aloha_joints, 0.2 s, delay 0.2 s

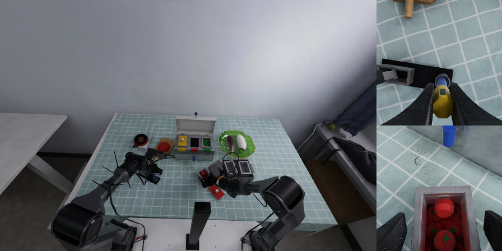R joints 35 99 -28 -5 -25 3, 296 -72 49, 59 46 -66, 62 -79 -1, 77. L joints -15 75 -46 -3 43 3, 278 218 126, 34 -9 -93, -28 -96 -1, 16. Camera -110 38 865, 70 0 -71, 2 -100 2
[-0.257, 1.316, -0.795, -0.053, 0.757, 0.052, 0.16, 0.606, 1.720, -0.497, -0.081, -0.438, 0.052, 0.77]

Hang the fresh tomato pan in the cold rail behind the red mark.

[-0.259, 1.316, -0.794, -0.064, 0.759, 0.063, 0.00, 0.614, 1.722, -0.494, -0.054, -0.450, 0.029, 0.59]
